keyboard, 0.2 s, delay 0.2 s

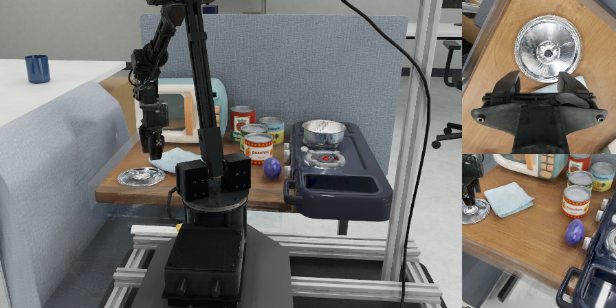R -165 334 893, 1 100 -2, -46 2 89, 45. Camera 398, 0 36 93, 100 0 0

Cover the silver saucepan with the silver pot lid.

> a4 f4 s1 e1
